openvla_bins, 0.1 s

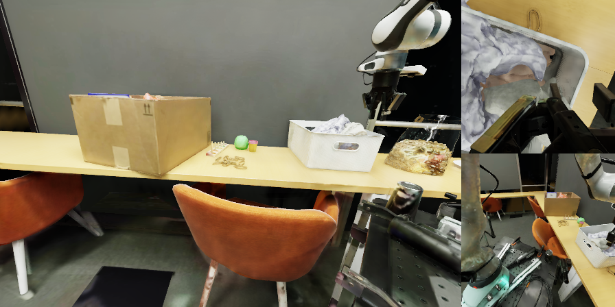R 570 -140 711, 6 94 34, 28 32 -91, 40. Camera 292, 5 -95 -31

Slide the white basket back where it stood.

106 128 128 127 136 134 116
